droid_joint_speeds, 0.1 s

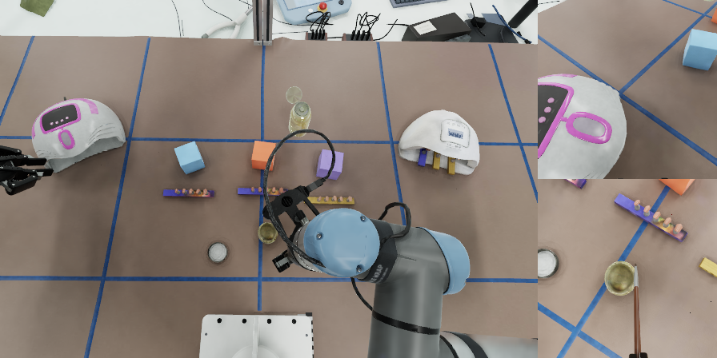R joints 15 -58 122 -106 95 48, 263 -86 159, 9 5 -99, 53 -85 0, 5. L joints -54 -81 -91 -174 -118 -21, 459 523 129, 39 -46 -80, -77 -64 0, 35. Camera 187 -15 796, 35 -2 -94, 0 -100 2

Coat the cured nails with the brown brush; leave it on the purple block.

[0.09, 0.17, -0.30, -0.10, 0.26, -0.12, 1.00, 0.00, 0.00, 0.00, 0.00, 0.00, 0.00, 0.61]
